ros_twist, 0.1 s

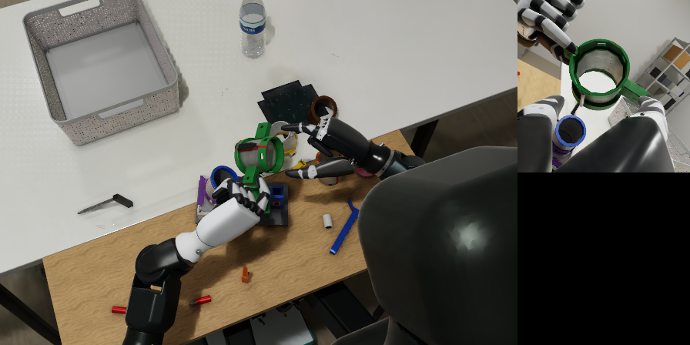R 452 -57 252, 27 96 -1, 77 -21 61, 70, tips -18 27 218, -12 110 212, -21 60 145, -42 70 137, -64 81 133. L 420 22 256, 65 -74 -14, -54 -59 61, 23, tips 24 95 184, 18 140 182, 26 99 132, 45 106 120, 66 117 112. Camera -4 184 1107, 44 -18 -88, -38 -93 0

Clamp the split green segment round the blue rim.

right_twist: {linear: {x: 0.000, y: 0.000, z: 0.000}, angular: {x: 0.00, y: 0.00, z: 0.00}}
right_gripper: {position: 0.077}
right_thumb: {thumb_x: 0.000, thumb_y: 0.000, thumb_z: 0.000}
right_index: {index_x: 0.000, index_y: 0.000, index_z: 0.000}
right_middle: {middle_x: 0.000, middle_y: 0.000, middle_z: 0.000}
right_ring: {ring_x: 0.000, ring_y: 0.000, ring_z: 0.000}
right_little: {little_x: 0.000, little_y: 0.000, little_z: 0.000}
left_twist: {linear: {x: -0.022, y: 0.106, z: 0.073}, angular: {x: 0.20, y: -0.11, z: -0.09}}
left_gripper: {position: 0.000}
left_thumb: {thumb_x: 0.000, thumb_y: 0.000, thumb_z: 0.000}
left_index: {index_x: 0.000, index_y: 0.000, index_z: 0.000}
left_middle: {middle_x: 0.000, middle_y: 0.000, middle_z: 0.000}
left_ring: {ring_x: 0.000, ring_y: 0.000, ring_z: 0.000}
left_little: {little_x: 0.000, little_y: 0.000, little_z: 0.000}
